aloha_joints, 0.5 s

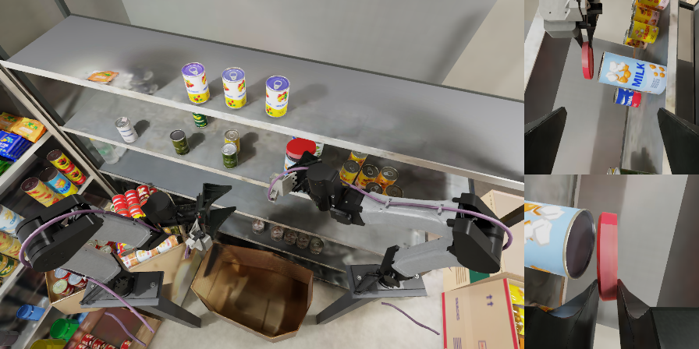R joints 56 77 43 15 35 -79, 314 -157 535, 91 32 -27, 25 9 96, 16. L joints -47 87 16 73 38 74, 196 73 487, 8 -100 3, -25 -5 -97, 87. Camera -187 -7 1199, 55 -2 -83, -3 -100 0
[-0.824, 1.522, 0.285, 1.279, 0.664, 1.285, 1.00, 0.984, 1.336, 0.743, 0.261, 0.614, -1.378, 0.19]

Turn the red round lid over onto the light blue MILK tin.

[-0.824, 1.522, 0.285, 1.279, 0.664, 1.285, 1.00, 0.959, 1.388, 0.746, 0.309, 0.582, -1.398, 0.00]
